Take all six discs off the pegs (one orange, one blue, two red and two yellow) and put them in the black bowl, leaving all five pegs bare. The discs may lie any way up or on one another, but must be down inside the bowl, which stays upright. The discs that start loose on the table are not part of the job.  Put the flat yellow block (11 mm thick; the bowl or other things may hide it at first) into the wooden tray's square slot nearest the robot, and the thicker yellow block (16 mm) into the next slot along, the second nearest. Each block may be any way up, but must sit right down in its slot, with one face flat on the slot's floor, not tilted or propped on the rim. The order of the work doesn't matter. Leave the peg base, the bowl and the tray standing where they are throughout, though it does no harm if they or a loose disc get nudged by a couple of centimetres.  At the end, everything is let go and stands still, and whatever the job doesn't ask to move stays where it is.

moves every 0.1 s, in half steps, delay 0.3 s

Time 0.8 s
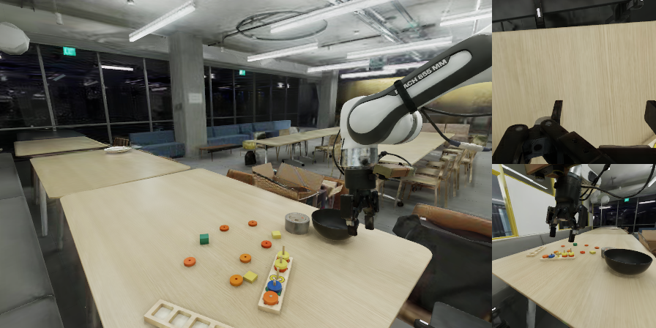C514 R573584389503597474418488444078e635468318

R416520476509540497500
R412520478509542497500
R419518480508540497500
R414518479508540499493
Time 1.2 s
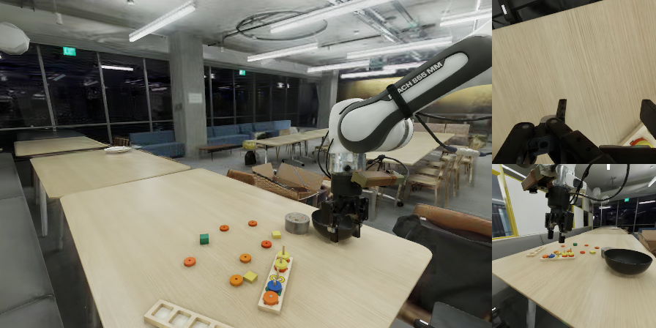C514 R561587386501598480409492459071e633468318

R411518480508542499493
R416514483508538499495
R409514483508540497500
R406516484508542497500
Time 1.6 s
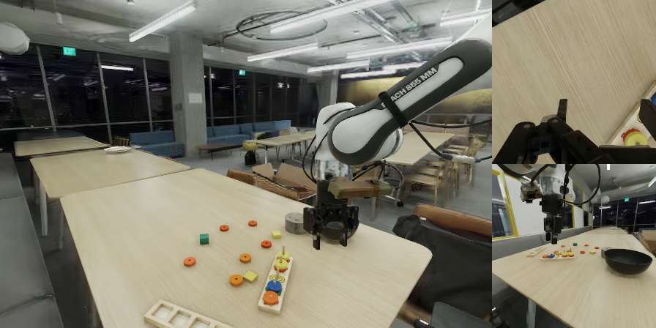C514 R550590382500599485403496476067e629468320

R413516488508538497500
R411520489509538497500
R408522492511540494500
R417520493511536494500
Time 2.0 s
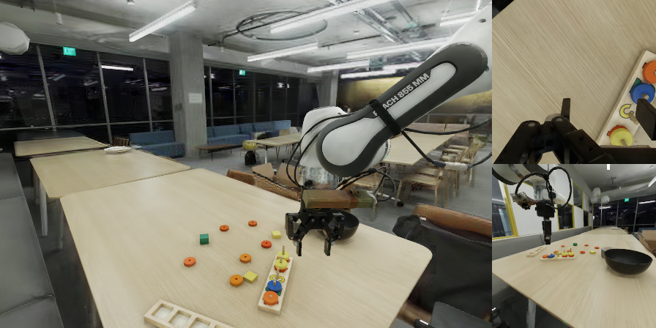C514 R538592378498599490400497495064e624468322

R421528493509534495500
R429534497509530497500
R438536498508526497500
R445534500508522497500
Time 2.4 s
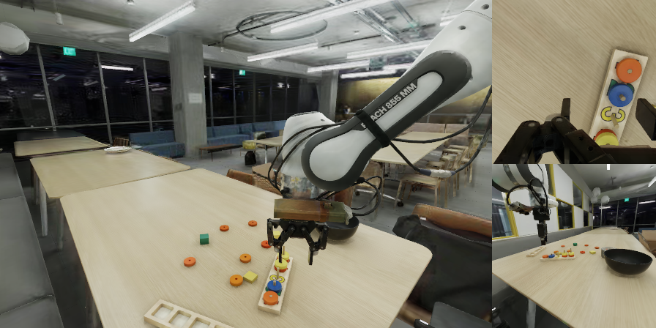C514 R527595375498600495401499513064e617470325

R456524501506518498500
R468522505504512499500
R477520506502508499500
R481520507
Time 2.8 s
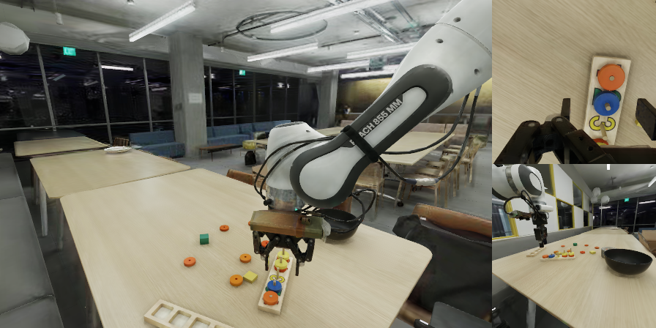C514 R519599373500600498403500525064e611471329

R483520506
R485520505
R485520505
R485518505
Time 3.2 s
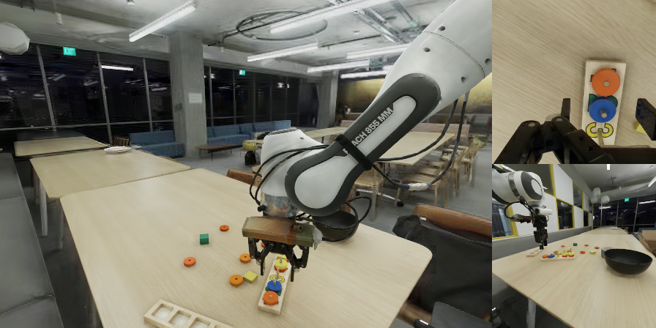C514 R517603373500600498404500528064e608473331

R485512505
R487506505
R487502506
R487500506
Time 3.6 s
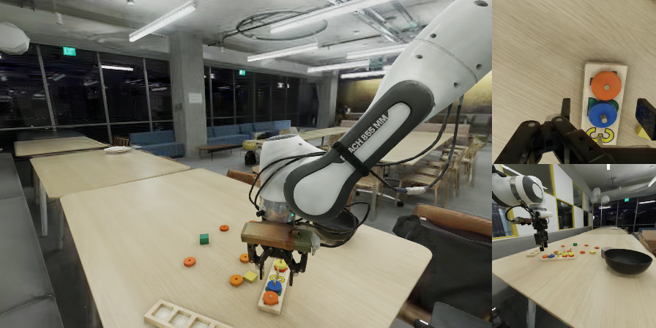C514 R517606373500600498404501528064e606473332

R489498506
R489500506
R489500506
R489500506
R489500506
R489500506
R491500503
R492500503
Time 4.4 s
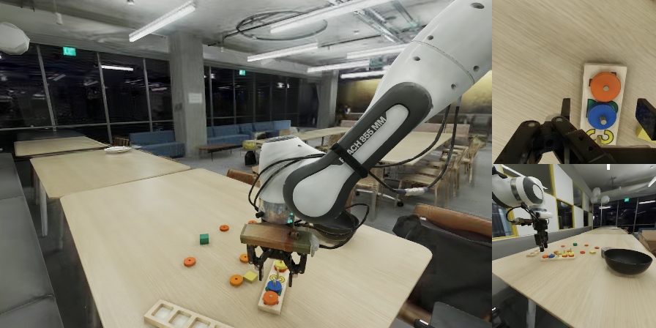C514 R516606373500600498404500529064e605474332

hold
hold
hold
hold
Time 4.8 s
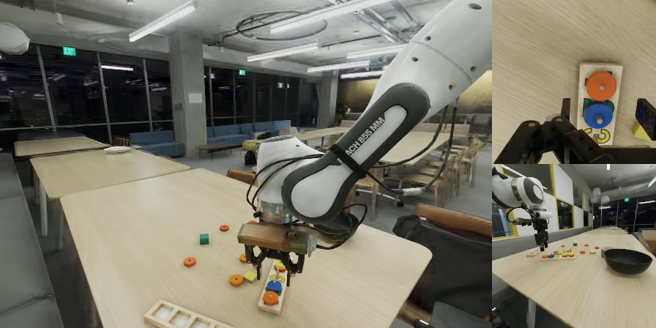C514 R515606374500600499404500529064e605474333

hold
R497518497
R494532494500504500500
R491542493
R494536494
R497532497500504500500
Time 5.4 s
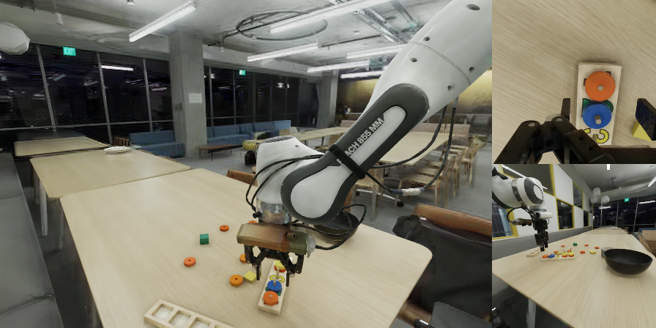C514 R515607374500600499404500529064e604474333

R498526501
R499522503
R499520503
R501520502
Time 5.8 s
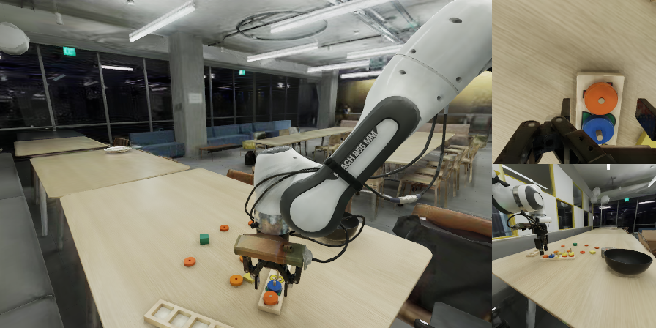C514 R514612372500600499405500531064e601476335

R501520502
R501516502
R501512504
R501506504
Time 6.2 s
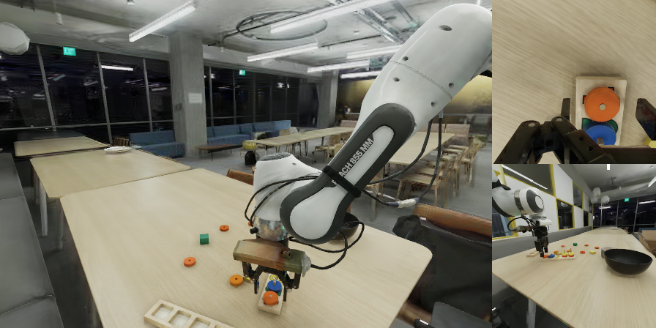C514 R514615372500600499405500532064e599477336

hold
hold
hold
R501498502500502500460
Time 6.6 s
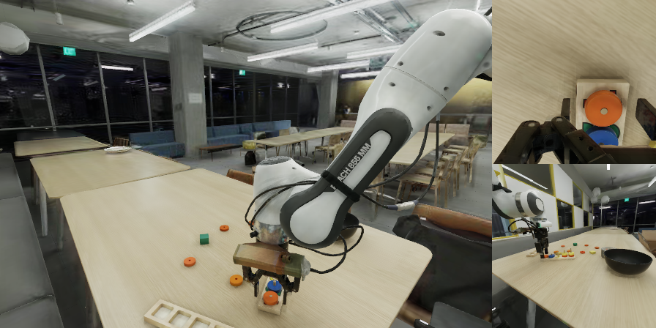C514 R514617372500600499405500532064e598478337

R501498502500502500460
R500500500500500500460
R502500499500500500460
R502500499500500500460
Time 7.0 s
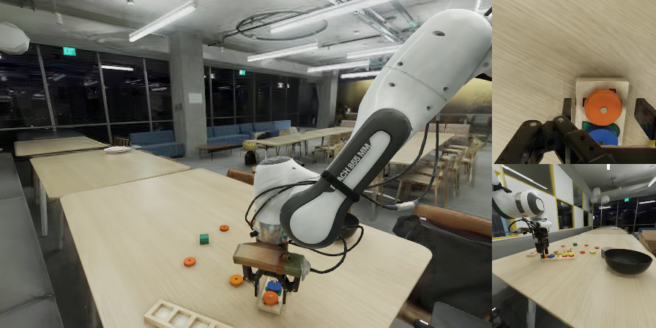C514 R514617373500600499405500532058e598478337

R502500499500500500464
R502500499500500500465
R502500499500500500464
hold
